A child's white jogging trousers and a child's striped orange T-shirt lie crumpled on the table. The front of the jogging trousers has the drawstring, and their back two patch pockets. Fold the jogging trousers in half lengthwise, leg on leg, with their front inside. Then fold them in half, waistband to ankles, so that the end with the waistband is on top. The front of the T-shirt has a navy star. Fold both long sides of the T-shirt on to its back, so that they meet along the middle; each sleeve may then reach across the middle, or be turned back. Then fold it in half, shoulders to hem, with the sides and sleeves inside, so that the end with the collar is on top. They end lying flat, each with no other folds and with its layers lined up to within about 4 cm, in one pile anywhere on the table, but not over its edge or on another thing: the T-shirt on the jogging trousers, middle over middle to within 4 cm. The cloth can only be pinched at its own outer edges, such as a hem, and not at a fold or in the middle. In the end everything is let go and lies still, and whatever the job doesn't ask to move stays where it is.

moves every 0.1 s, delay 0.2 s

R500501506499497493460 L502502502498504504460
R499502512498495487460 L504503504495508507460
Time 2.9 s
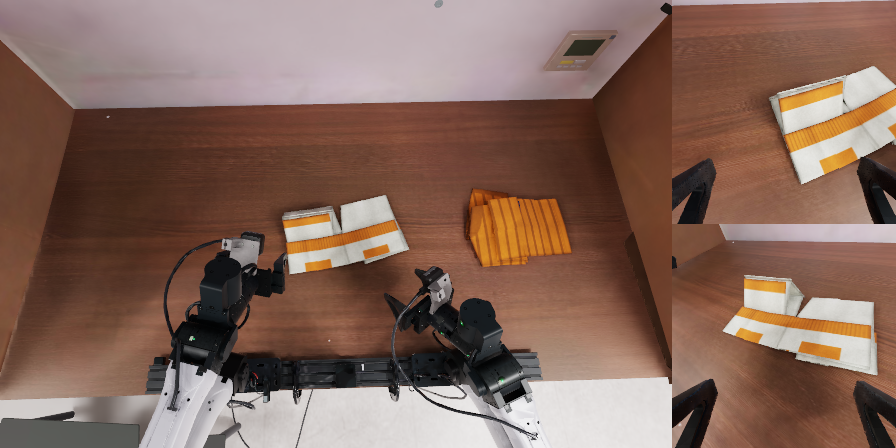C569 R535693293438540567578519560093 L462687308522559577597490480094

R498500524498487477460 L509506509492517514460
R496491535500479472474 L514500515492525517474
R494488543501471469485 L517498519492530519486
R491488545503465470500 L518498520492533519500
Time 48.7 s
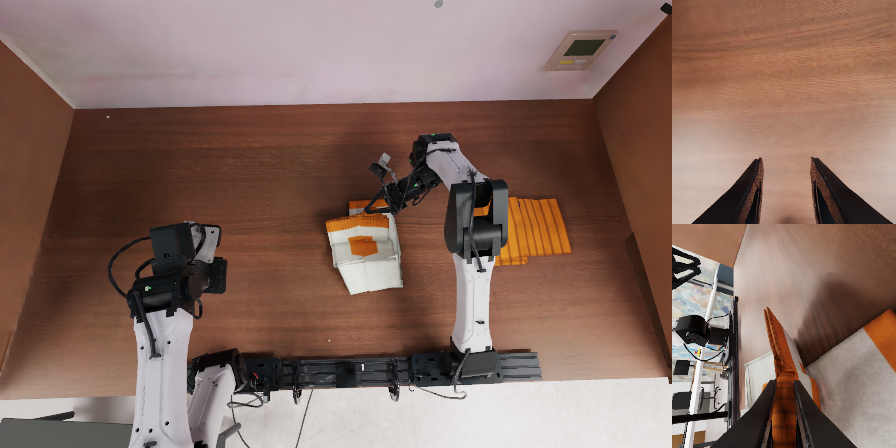C569 R518707340416541464518583552012 L433689300491592537599511497031

R505510507503501502490
R504508505
R503507503
R501504502
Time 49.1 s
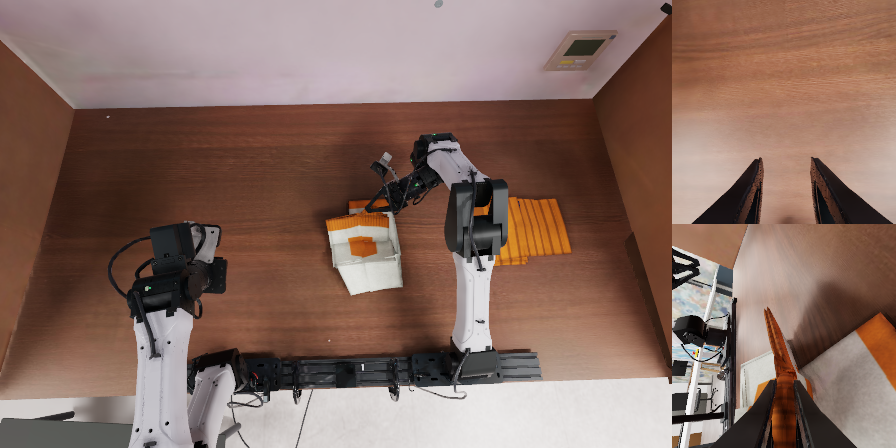C569 R519708341415540465517583553012 L433689300491592537599511497031

R501502501
R501502501
hold
hold
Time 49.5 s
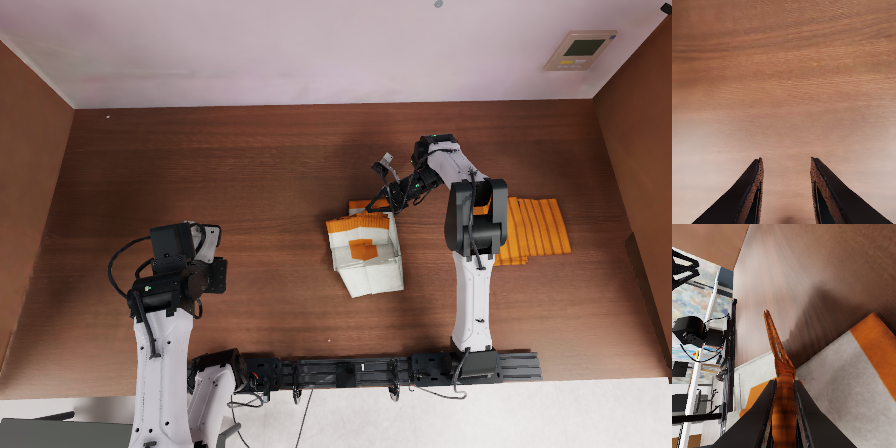C569 R519709342415539466516583553012 L433689300491592537599511497031

hold
hold
R502499503
R503497505
R506495510
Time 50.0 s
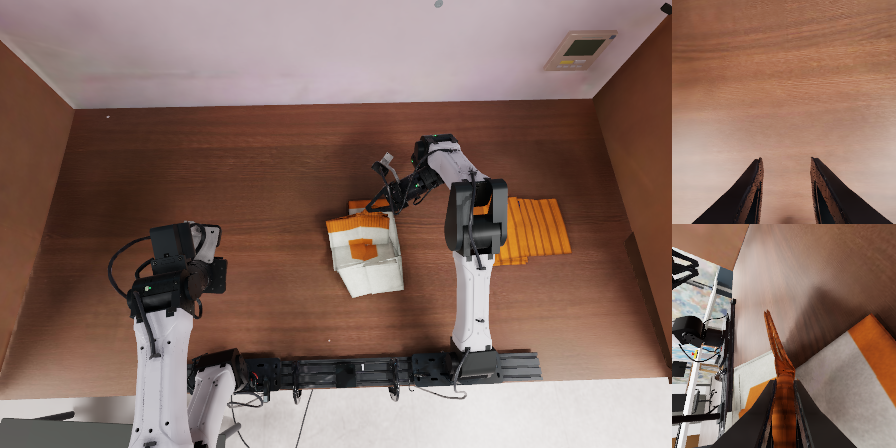C569 R519709343415539466516582554012 L433689300491592537599511497031

R508494513
R509495515501501499490
R508497515502502499490
R506498511
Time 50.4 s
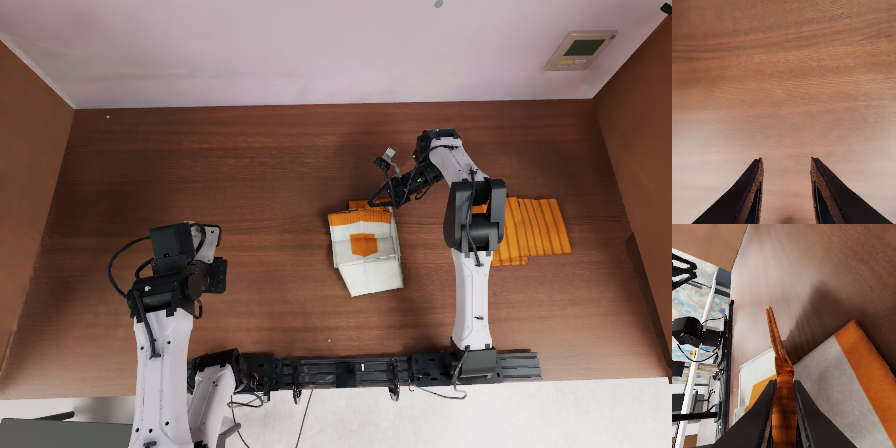C569 R521709347414540467517581556012 L433689300491592537599511497031

R504500507499502499490
R502499503498501499490
R501499501497501499490
R500498499497501499490
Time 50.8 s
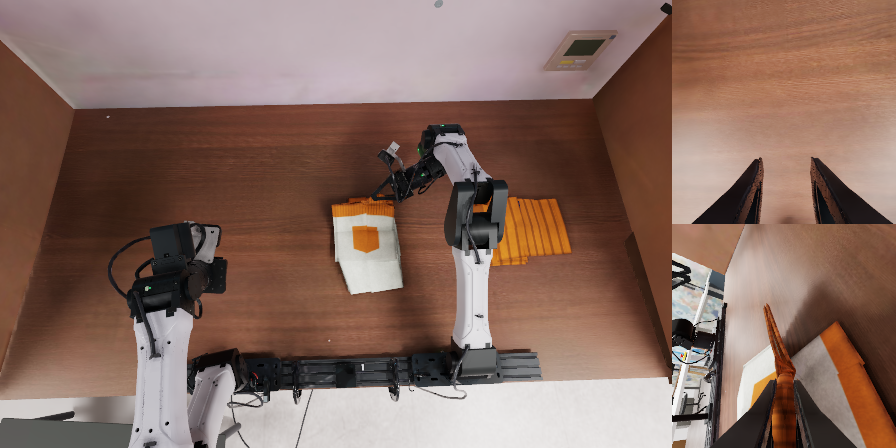C569 R523709351414542470518579558012 L433689300491592537599511497031

R500498498496501499490
R500498498497501500490
R500498498497501500490
R500498498497501500490
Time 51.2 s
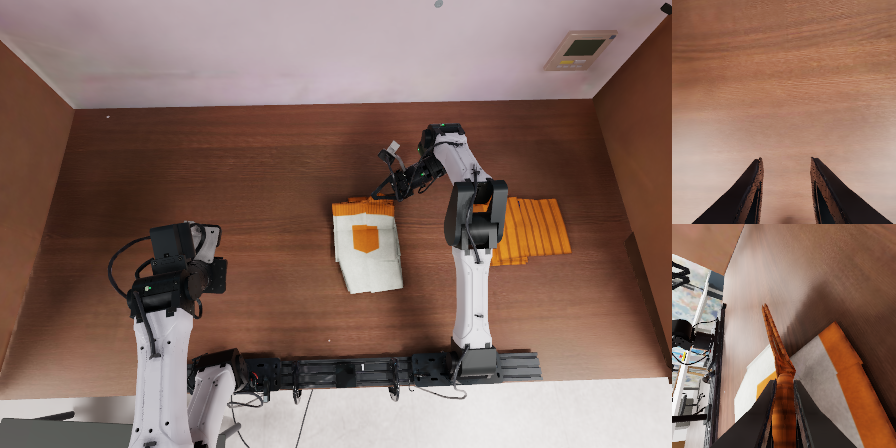C569 R523709351414542470518579558012 L433689300491592537599511497031

R500498498
hold
hold
hold
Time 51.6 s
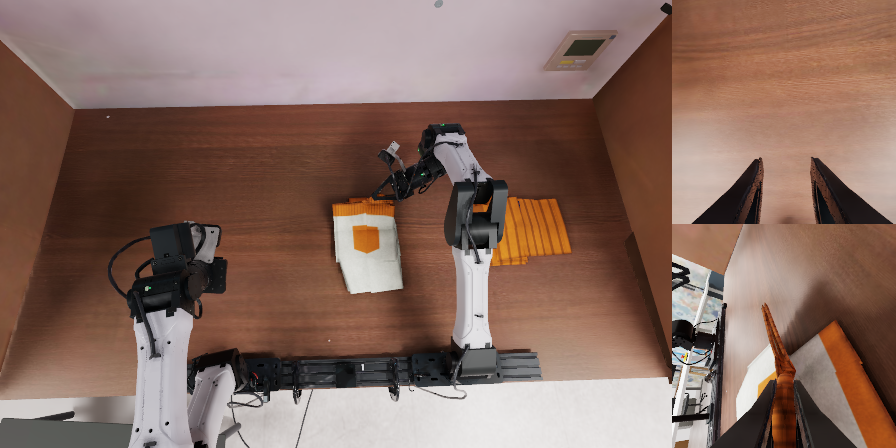C569 R523709351415542469519580557012 L433689300491592537599511497031

hold
hold
hold
R499499500500500500521
R499499500500500500521
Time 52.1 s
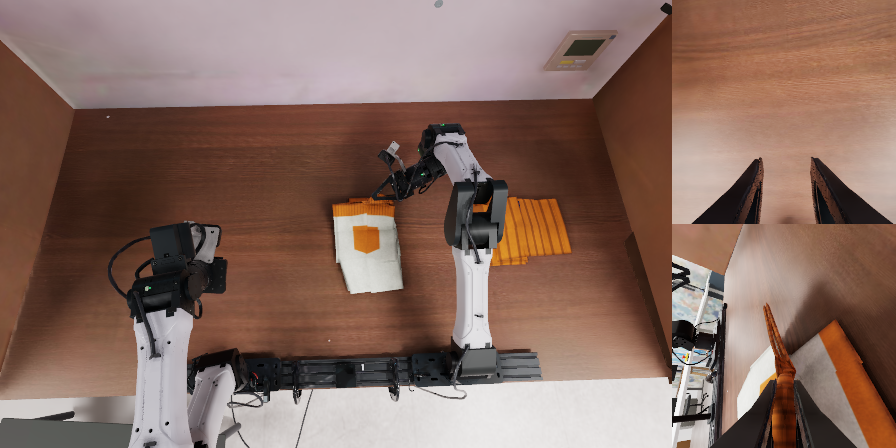C569 R523709350415542469519580556012 L433689300491592537599511497031

R499498500500500500516
R499498501
R499497501
R499498501
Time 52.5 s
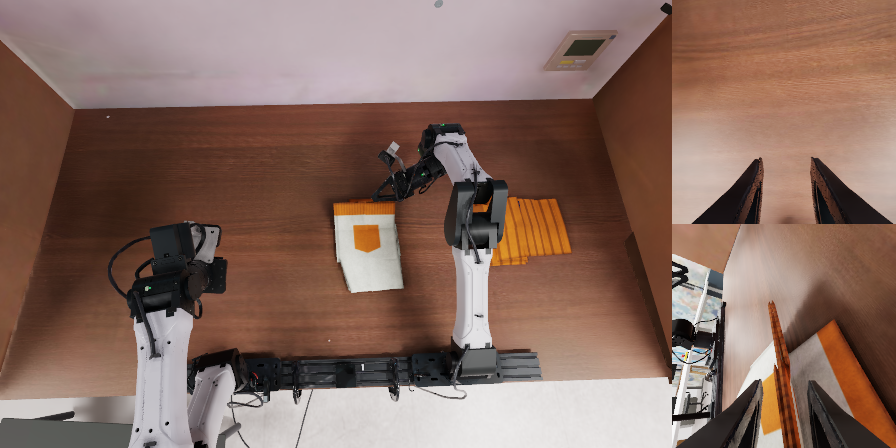C569 R524709350415543469520580556031 L433689300491592537599511497031

R499498501
R499497501
R499498501
R499498501
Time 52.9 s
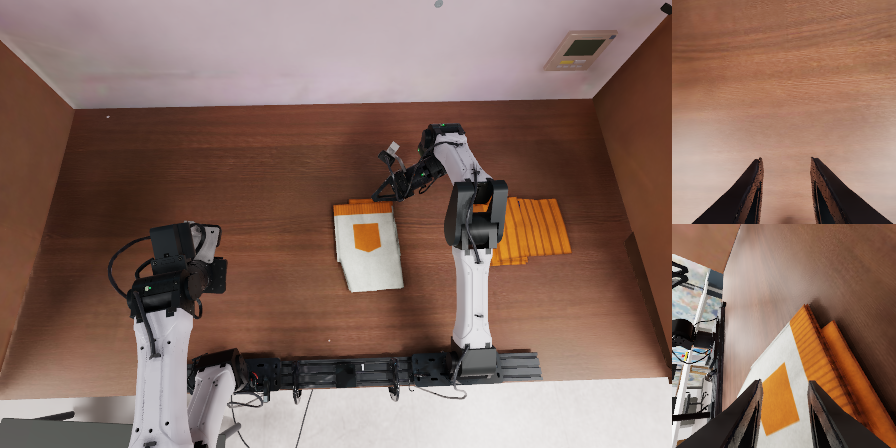C569 R524709350415543469520580556031 L433689300491592537599511497031

R499498501
R499498501
R499498501
R499498501
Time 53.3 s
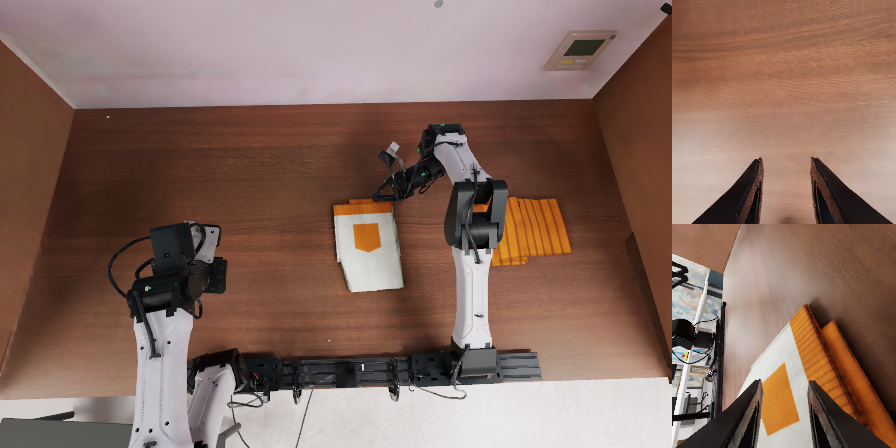C569 R524709350415543469520580556031 L433689300491592537599511497031

R499498501
hold
hold
R507494503501504495500
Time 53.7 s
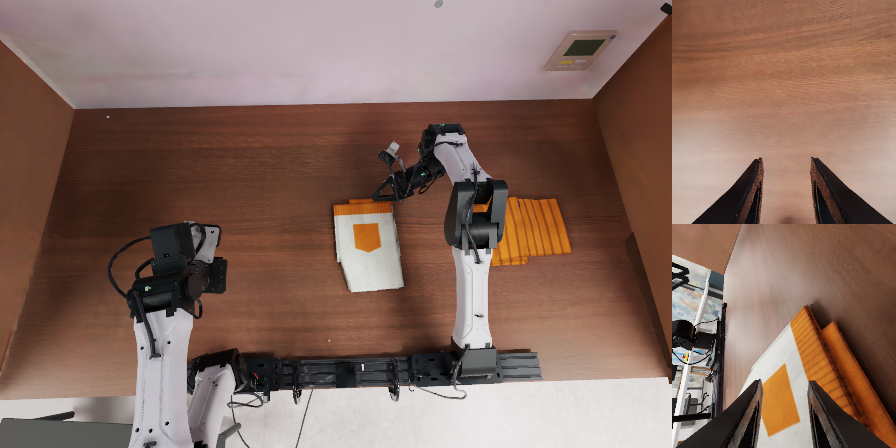C569 R523709350415542469520580556031 L433689300491592537599511497031

R514490505502507490500
R526479506503513480500
R536464508504518472500
R541455504504523466500
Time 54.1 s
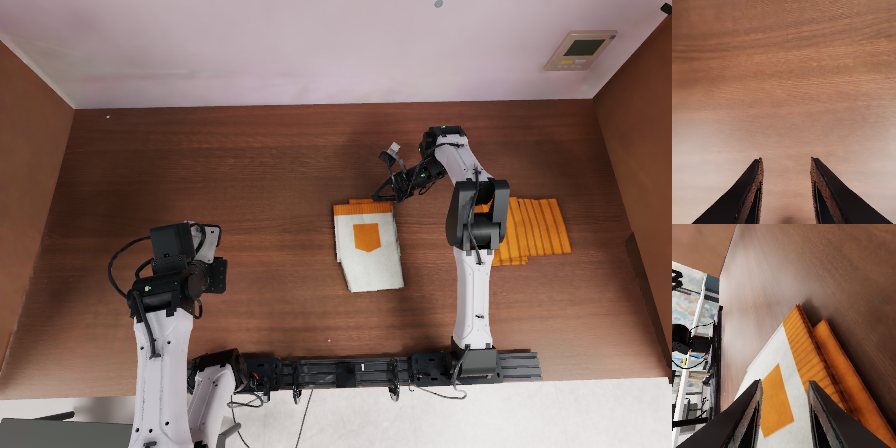C569 R526711352416548474528579555031 L433689300491592537599511497031

R543458500502526464500
R546468489497529464500
R550475482496531464500
R558481475496533465500
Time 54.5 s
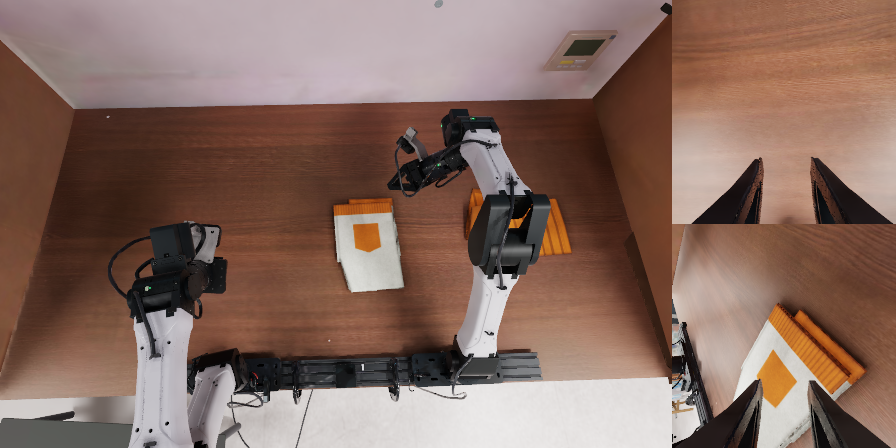C569 R536695352431572495561562550031 L433689300491592537599511497031

R563481473498534465500
R568483474499535467500
R572487477499535469500
R564491482500530473500
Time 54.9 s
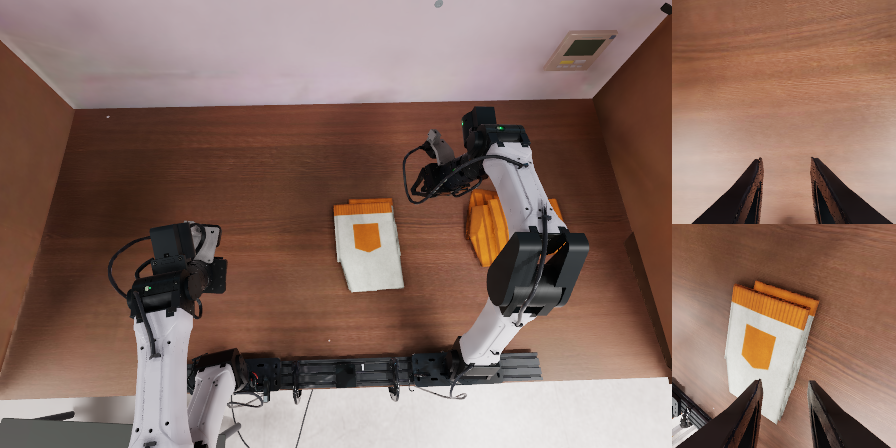C569 R552688343457590508589540524031 L433689300491592537599511497031

R554494485500525477500
R536497491501516484500
R523497495502509489500
R515497497502505492500
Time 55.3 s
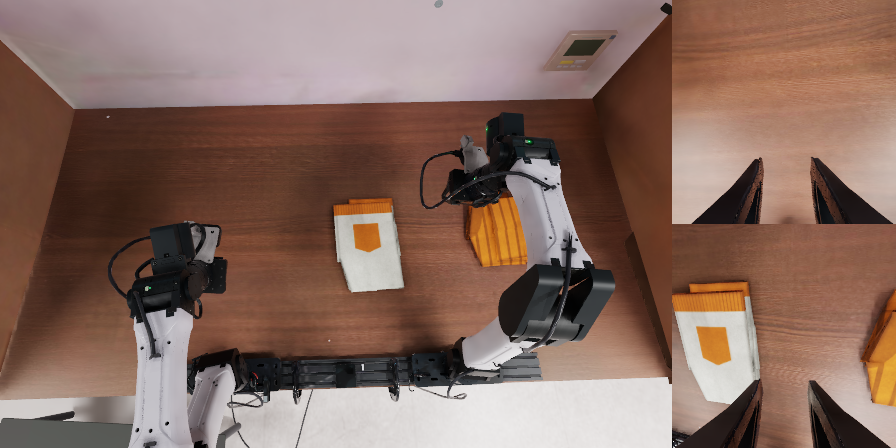C569 R567686339479597514598521499031 L433689300491592537599511497031

R511496498503503493500
R510496499503502494500
R509495499503502495500
R507495500503501496500
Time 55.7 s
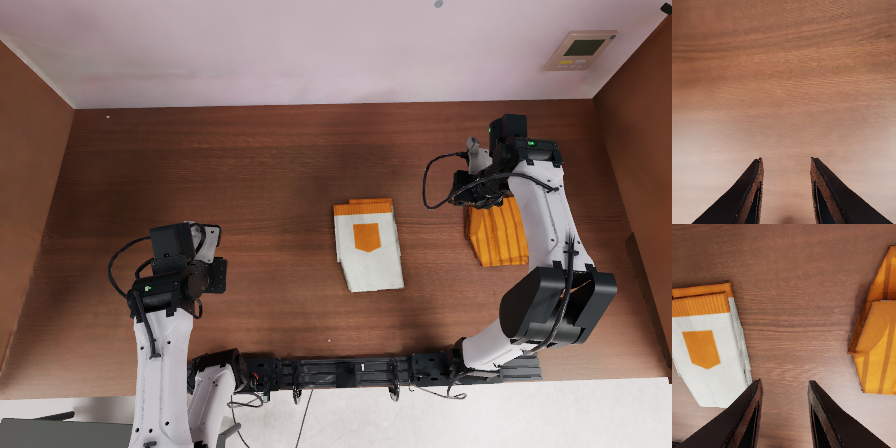C569 R568687338482597514598518496031 L433689300491592537599511497031

R505497500502501497500
R503499500
hold
hold
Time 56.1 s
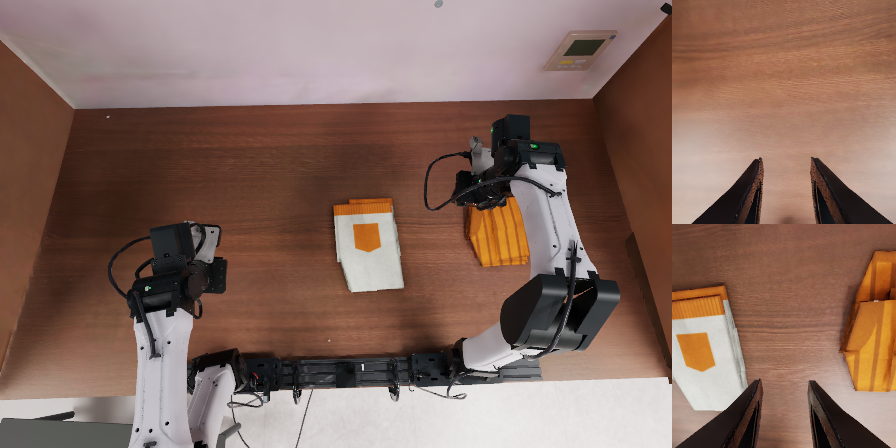C569 R570685338486598516599515496031 L433689300491592537599511497031

hold
hold
R511504499501500499500
R523508498502500497500
R543513496502500495500
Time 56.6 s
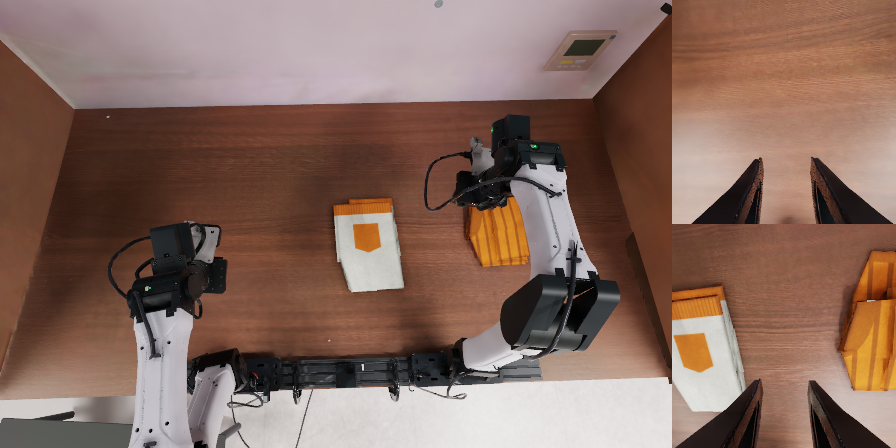C569 R571686338487598517599514495031 L433689300491592537599511497031

R556516494503498493500
R565519493502496492500
R565520492501494491500
R564521493501492492500
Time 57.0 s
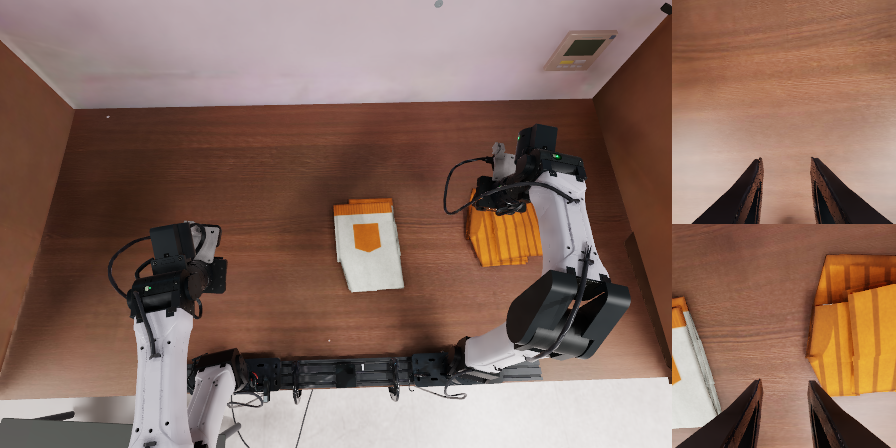C569 R589691337493597521599510489031 L433689300491592537599511497031

R563527493499492493500
R563533492497491495500
R562534492497491496500
R563531494499490496500
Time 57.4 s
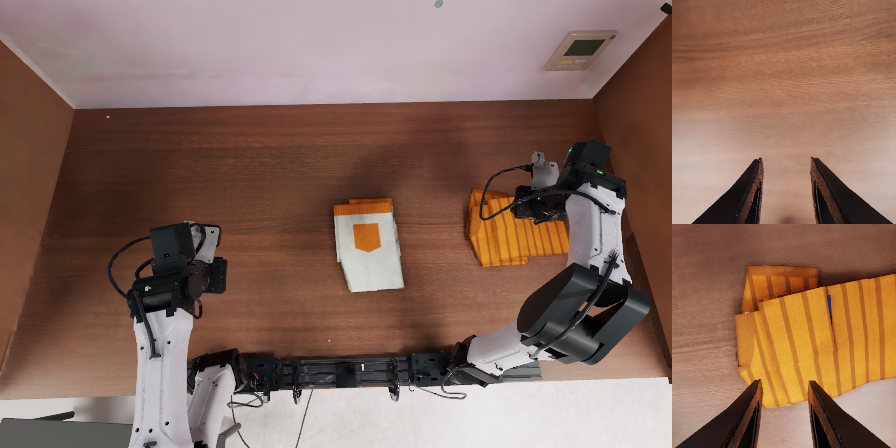C569 R613696335502597526599501490031 L433689300491592537599511497031

R565526498501490495500
R565522502503489495500
R564522503504488497500
R552520505504489499500
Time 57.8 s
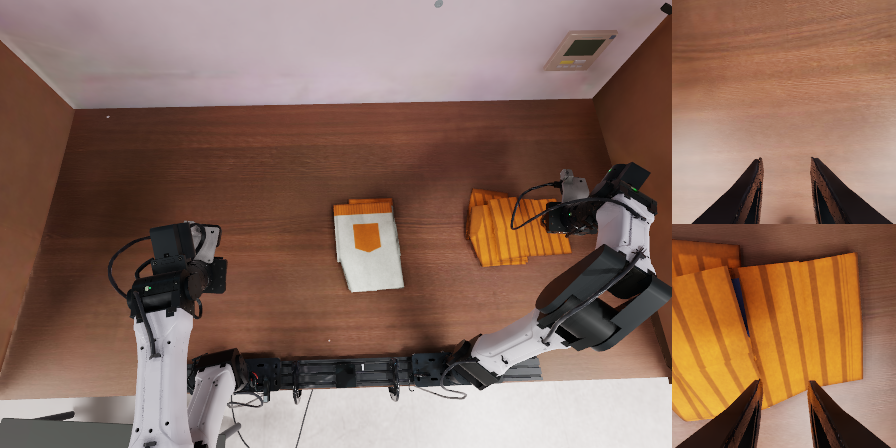C569 R636705331507597525600495492031 L433689300491592537599511497031

R540517506504489500500
R520510509504490500500
R508505511503492501500
R501504511503494502500
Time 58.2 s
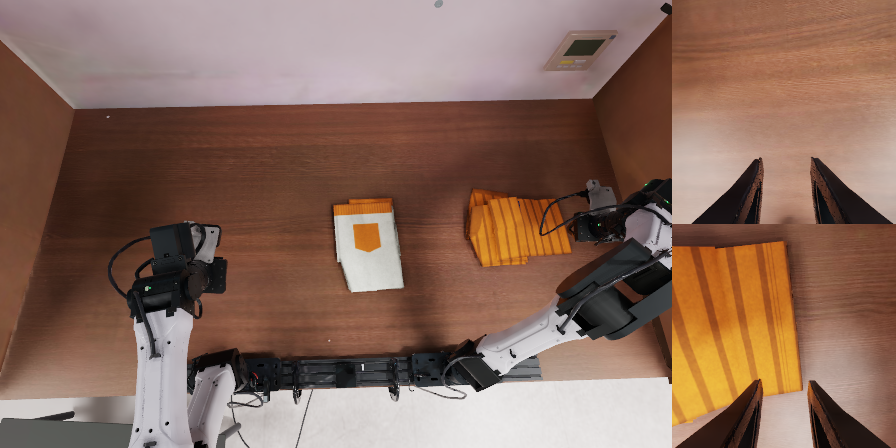C569 R651710329508596526600492498031 L433689300491592537599511497031

R500504511502496502500
R498506509502496503500
R498506509502497503500
R497506506501497503500
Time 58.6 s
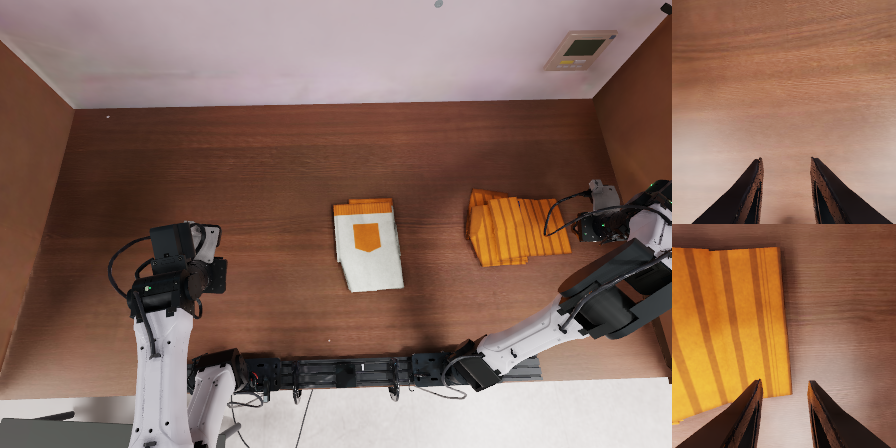C569 R652710331508596528600492500031 L433689300491592537599511497031

R498503504
R498500503
R499499502
hold
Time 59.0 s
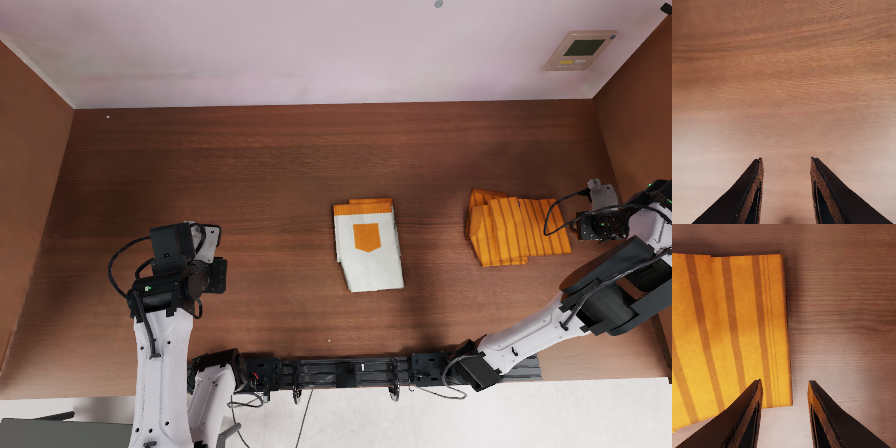C569 R652711332506595530600493503031 L433689300491592537599511497031

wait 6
R502509499500499499500
R503517499500497499500
R502529498499497500500
R498539496498497501500
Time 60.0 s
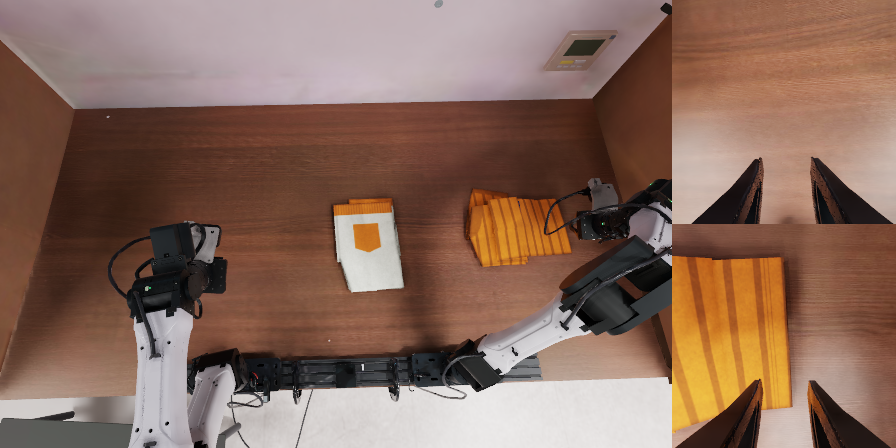C569 R653711333506595531600492504032 L433689300491592537599511497031

R495535494498498502500
R494527493498499503500
R496514494
R497509495
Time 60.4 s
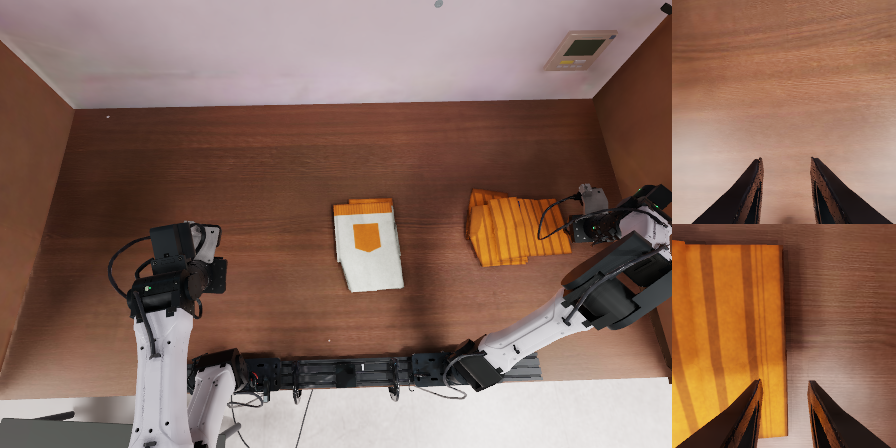C569 R653721333505595530600493506032 L433689300491592537599511497031

R497508495499500501488
R497508494499500501488
R497508494499500501494
R497508494
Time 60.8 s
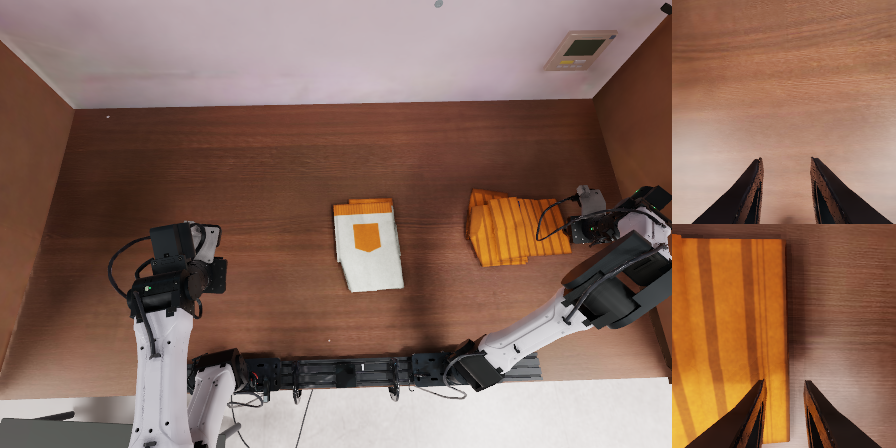C569 R653721334505595530600493507020 L433689300491592537599511497031

R498506495
R499503497
R500501499500500500491
R500500499500500500492
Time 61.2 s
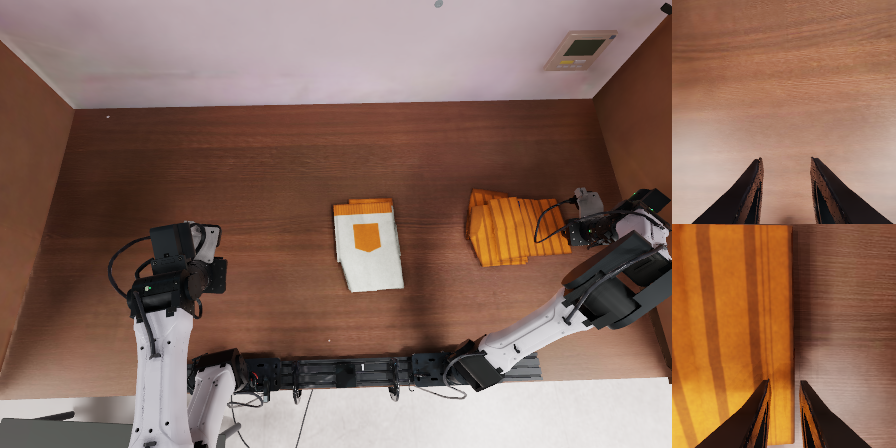C569 R652723332504596529600494507020 L433689300491592537599511497031

hold
hold
hold
hold
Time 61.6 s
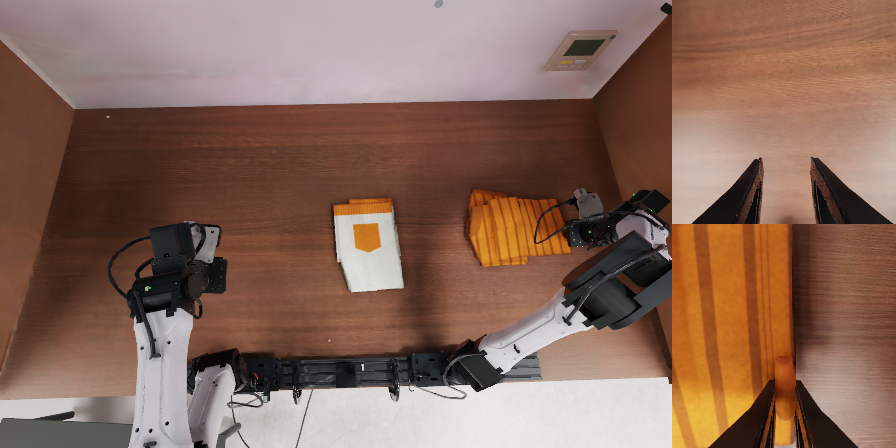C569 R652723332504596529600494507013 L433689300491592537599511497031

R500499501500500500487
R500500501500500500487
R500499500500500500489
R500499500500500500489
R500499501500500500489
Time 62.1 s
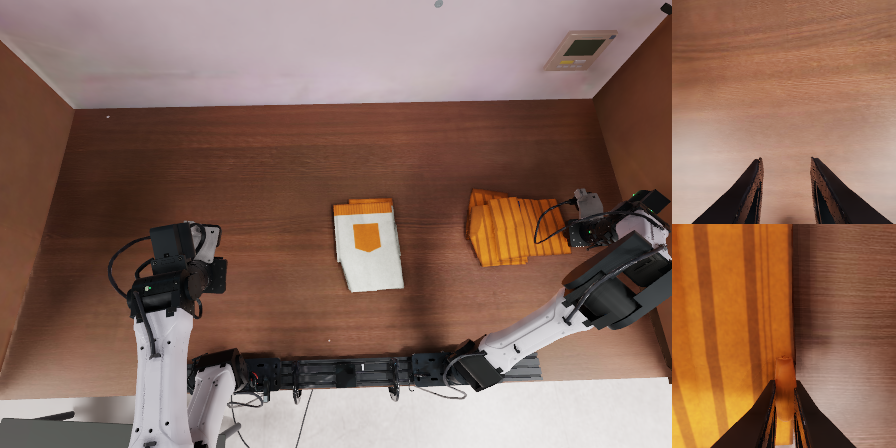C569 R652723332504596529600494507012 L433689300491592537599511497031

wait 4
R499487500500500498490
R497475500501500496490
R493451500501501492490
R491428500502501488490
R484414502502501485490
R478415502502501485490
R470423500501502486490
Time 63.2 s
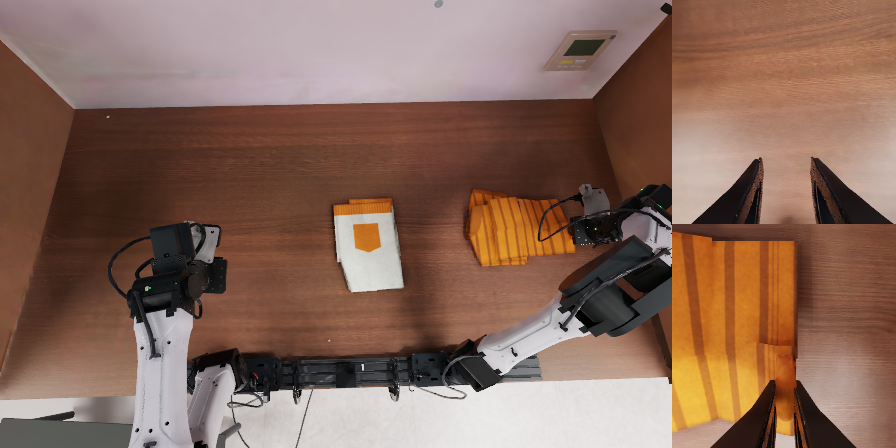C569 R649708331510595530599488507012 L433689300491592537599511497031

R466428499501502487490
R458434498502503489490
R453439497502503490490
R446448495502504492490
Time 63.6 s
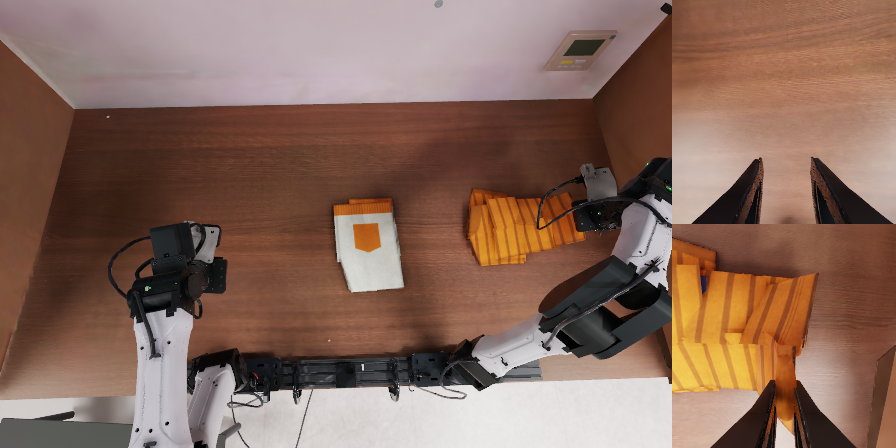C569 R636687331517594530597479509012 L433689300491592537599511497031

R441456494502504493490
R437469493502505495490
R435478491501506496490
R435489490501506497490
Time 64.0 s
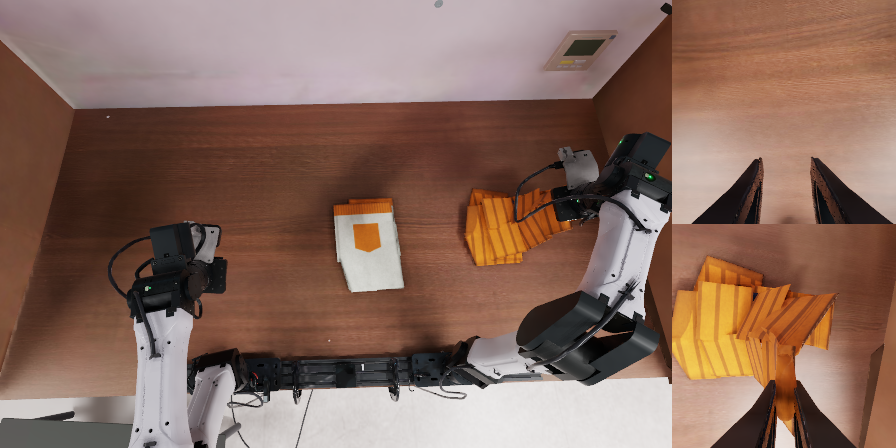C569 R615673332521592532596474512012 L433689300491592537599511497031

R436496490501507497490
R438506489501508498490
R439513489502508498490
R445524490502509497490
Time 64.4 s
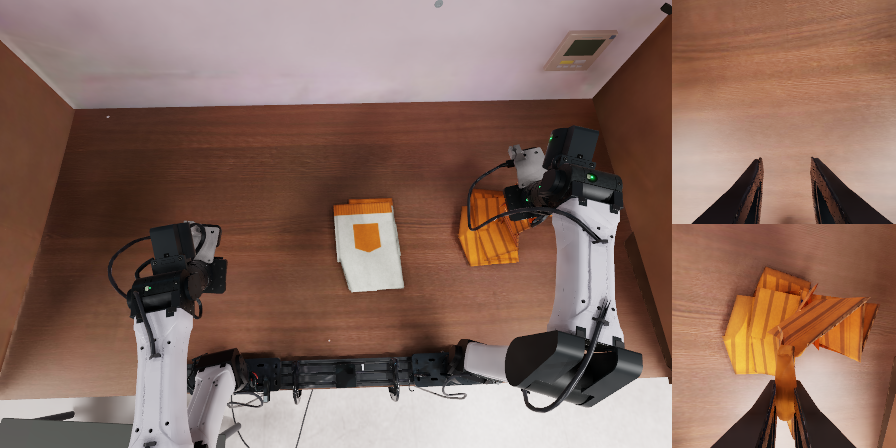C569 R590672330520593531596475514012 L433689300491592537599511497031

R450530493503509495490
R458539494504509494490
R463544494504509493490
R472552494503508490490
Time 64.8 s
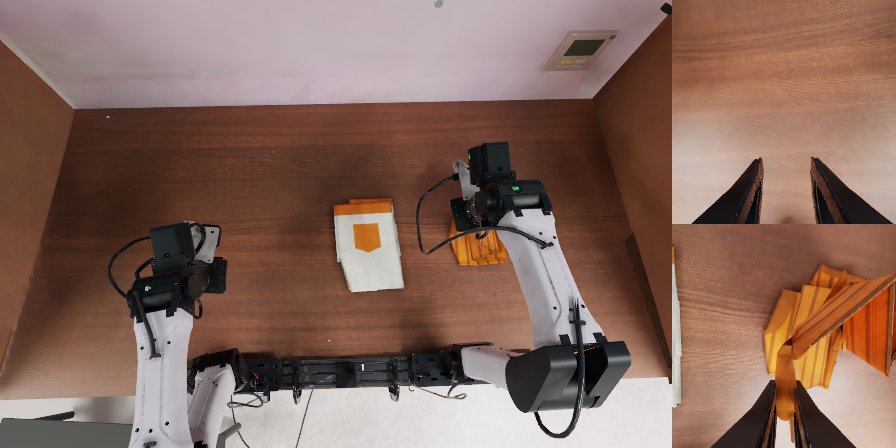C569 R569685328521593530595474515012 L433689300491592537599511497031

R479558496502508487490
R489552495501507487490
R495540496502507488490
R501518499504506491490
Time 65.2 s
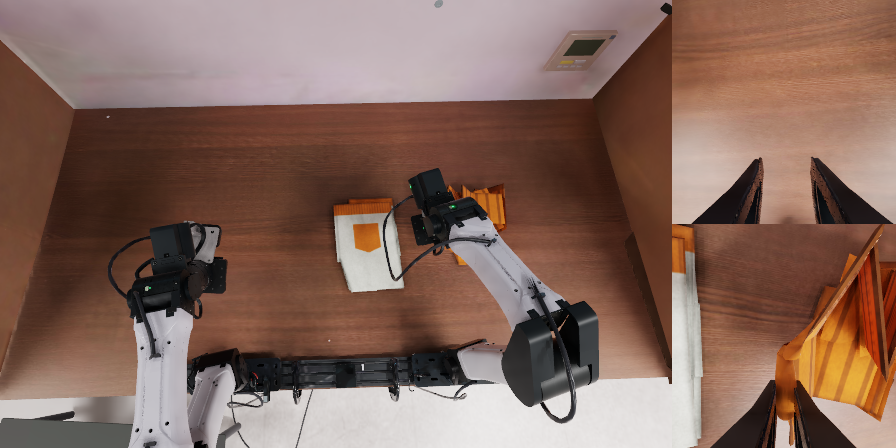C569 R558704326529591528593467513012 L433689300491592537599511497031

R504505500504504493490
R506498501504503495490
R504497501504502496490
R504498501503501496490
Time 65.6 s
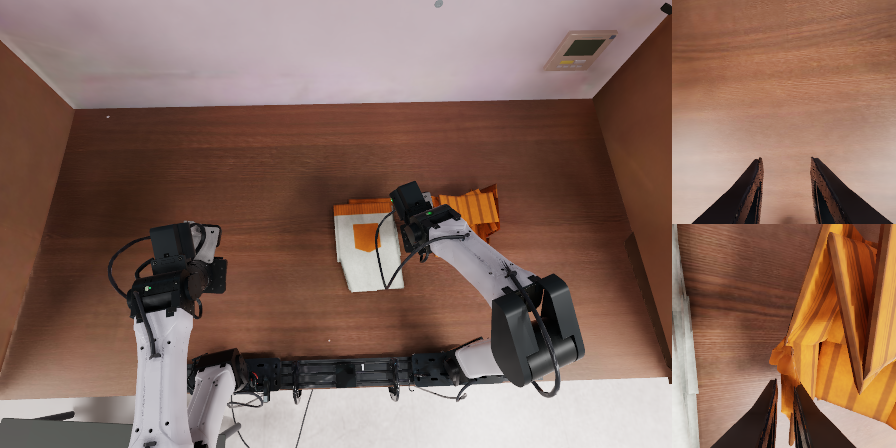C569 R558710326534590528592463509012 L433689300491592537599511497031

R504498501503501496490
R503497501502501497490
R502498500
R501498500
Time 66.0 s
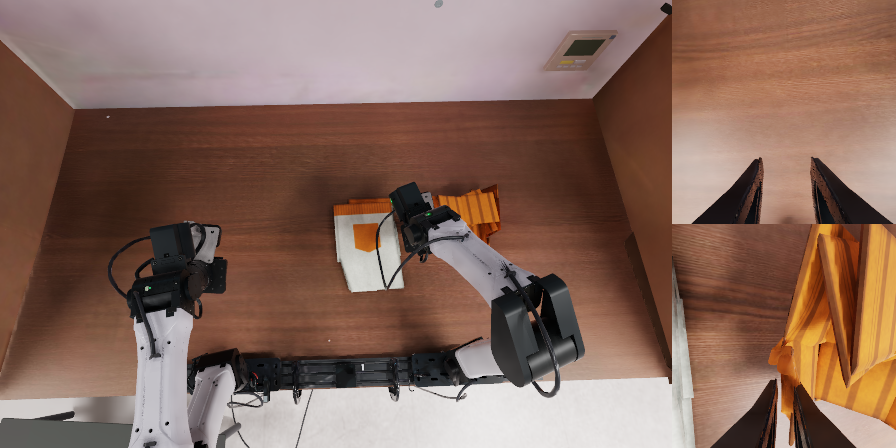C569 R558709326536589529591460508012 L433689300491592537599511497031

hold
hold
hold
hold
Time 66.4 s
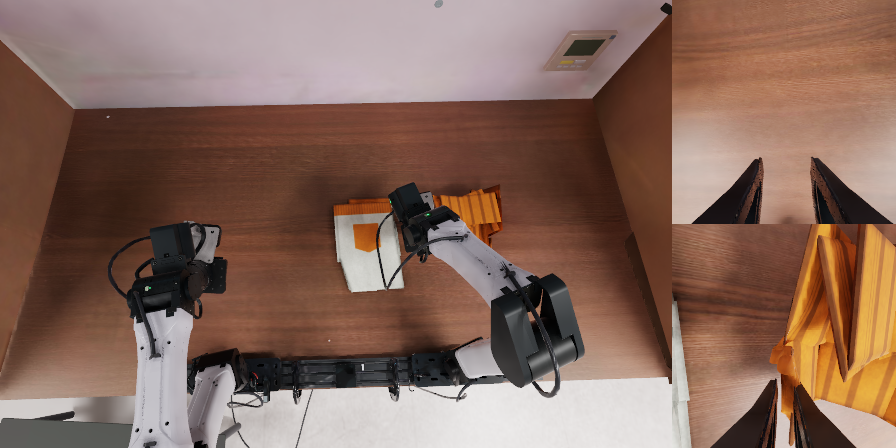C569 R559709326537588530591459507012 L433689300491592537599511497031

hold
hold
hold
hold
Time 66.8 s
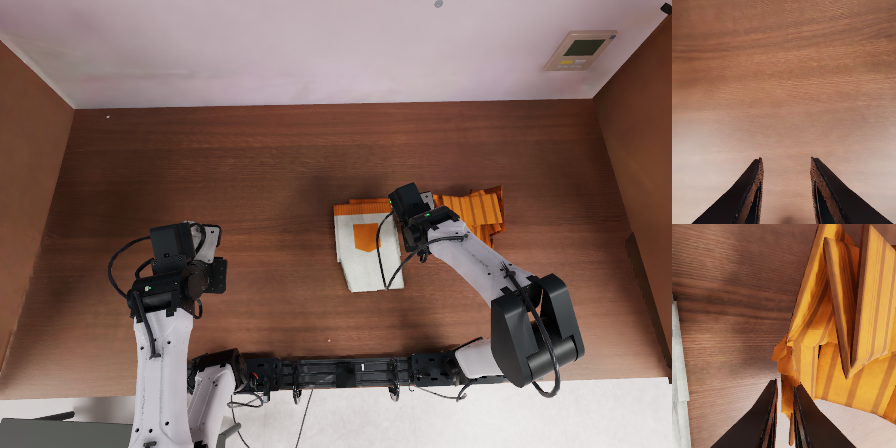C569 R559709326537588530591459507012 L433689300491592537599511497031

hold
hold
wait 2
R499499500500500500521
R499499500500500500521
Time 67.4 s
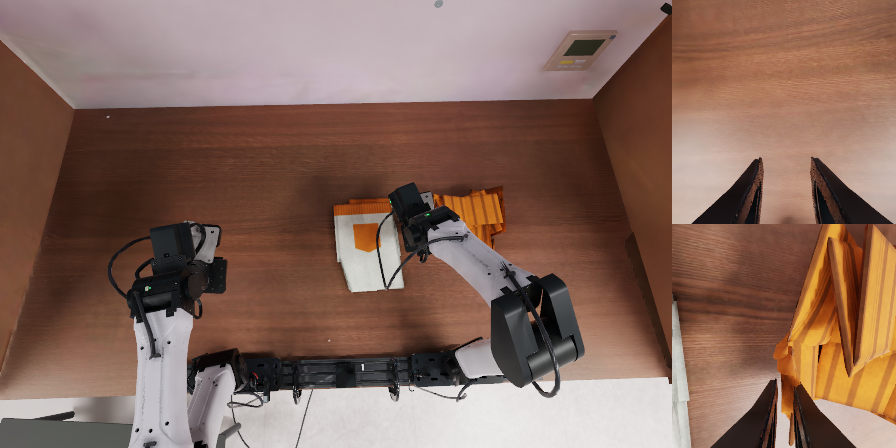C569 R559709326537588530591459507012 L433689300491592537599511497031

R499499500501500500516
hold
hold
hold
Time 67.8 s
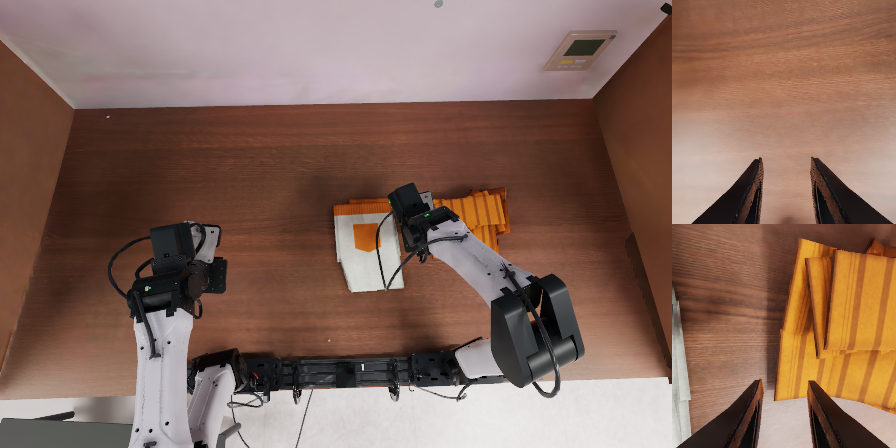C569 R558709326537588530591459507031 L433689300491592537599511497031

hold
hold
hold
hold
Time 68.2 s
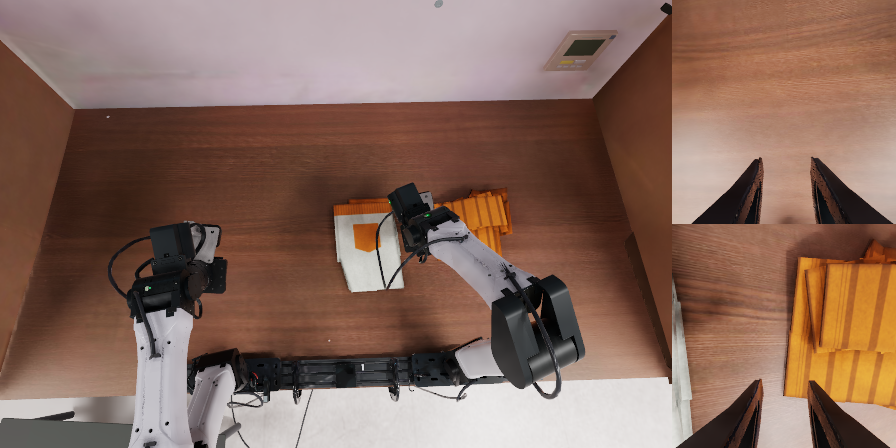C569 R558709326537588530591459507031 L433689300491592537599511497031

hold
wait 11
R496490498499498505500 L500500500500494501500
R492479494499497510500 L501501500500488502500
R491476498499497518500 L524503503500480497500
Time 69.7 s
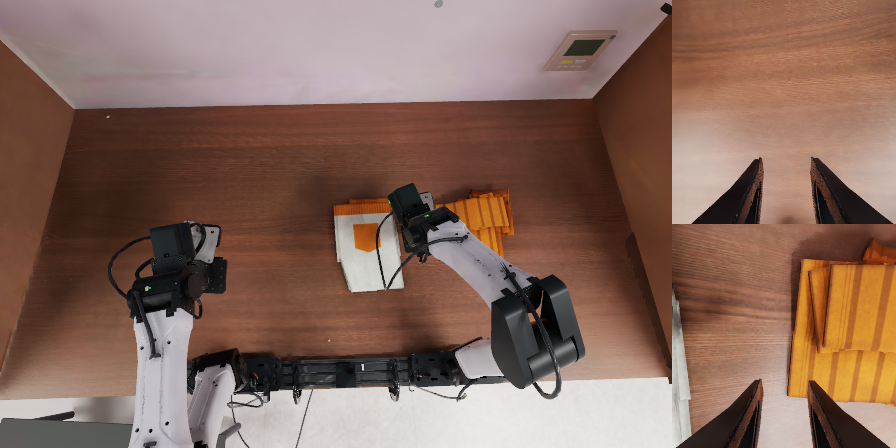C569 R559709326537588530591459507031 L433689300491592537599511498031

R490477507499497525500 L544505506500474492500
R493485513498499525500 L557506508500474487500
R494490513497499522500 L558504510501475486500
R493493513498499518500 L560501512501481486500
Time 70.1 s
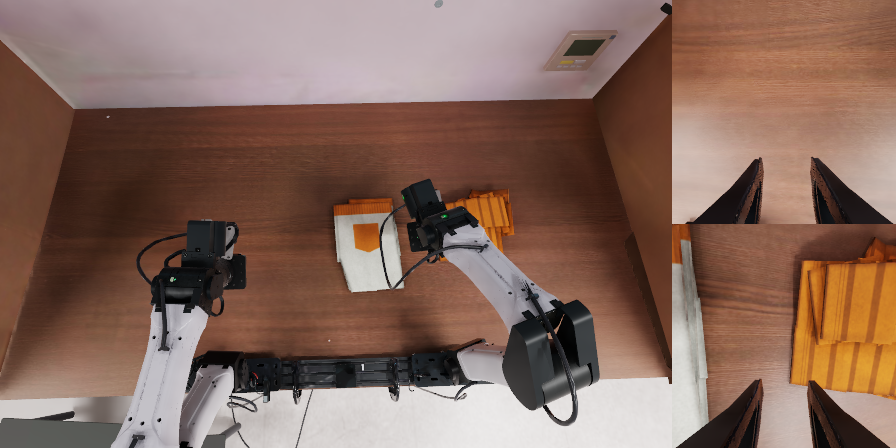C569 R559702325522593530597475506031 L447692301492594534599506508031

R495493514499500515500 L563501514501486486500
R496494515499501513500 L565501515501490485500
R498494515499502512500 L567502513500492485500
R499497515498502512500 L569503512499494484500
